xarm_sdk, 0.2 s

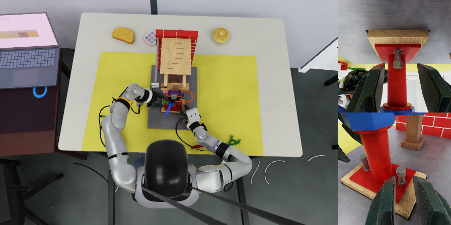R 320 -73 50, 86 45 -25, 45 -89 -3, 19. L 344 18 58, -2 -70 -71, 100 -3 0, 36. Camera -5 0 1024, 30 -1 -96, 0 -100 1
right.set_servo_cartesian([320.3, -72.6, 49.8, -173.9, -75.2, 21.1])
right.set_gripper_position(203)
left.set_servo_cartesian([344.4, 17.8, 58.3, 179.8, 44.5, 88.1])
left.set_gripper_position(385)

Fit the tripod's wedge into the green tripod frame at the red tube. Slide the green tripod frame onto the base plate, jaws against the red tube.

right.set_servo_cartesian([297.1, -84.4, 71.3, -173.3, -76.2, 21.7])
right.set_gripper_position(202)
left.set_servo_cartesian([333.0, 35.4, 68.1, 180.2, 42.2, 93.8])
left.set_gripper_position(407)
